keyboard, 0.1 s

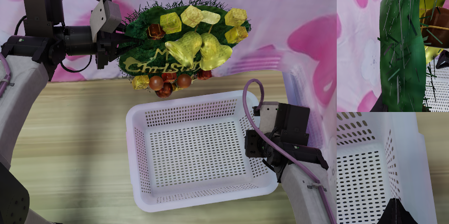R 229 749 219, -5 89 45, 100 5 1, 0. L -65 525 368, 95 25 21, 23 -4 -97, 12. Camera 839, 0 93 36, 100 0 0

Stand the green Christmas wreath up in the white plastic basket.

R> d7 w1 L> d2 f2 x12
